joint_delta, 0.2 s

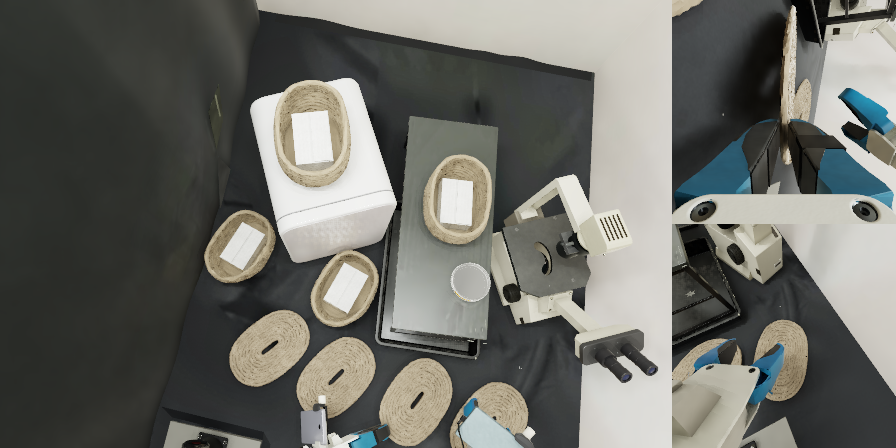R joints -35 45 -32 4 42 126, 206 -409 116, 52 -37 -77, -51 -86 7, 73. L joints -83 94 -25 -34 -42 61, 139 -174 67, 45 -81 -37, 19 -32 93, 6. Camera 306 -25 1232, 28 4 -96, 16 -99 0

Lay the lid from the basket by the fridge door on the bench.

R500500500500500500499 L503522506508529490495
